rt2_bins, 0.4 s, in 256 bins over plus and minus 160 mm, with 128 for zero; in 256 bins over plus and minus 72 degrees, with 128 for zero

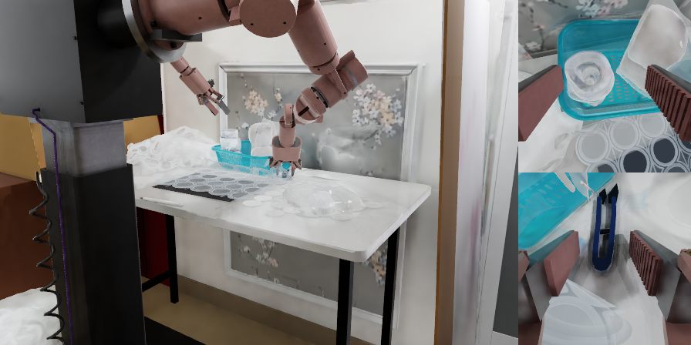R 638 -79 19, 63 40 -67, 50 -86 -5, 43. L 631 184 207, 60 -28 -75, -30 -95 12, 68. Camera -573 -794 358, 80 55 -24, 56 -83 -1

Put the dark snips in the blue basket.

0 128 129 126 128 128 128 120 128 128 128 128 128 128 43
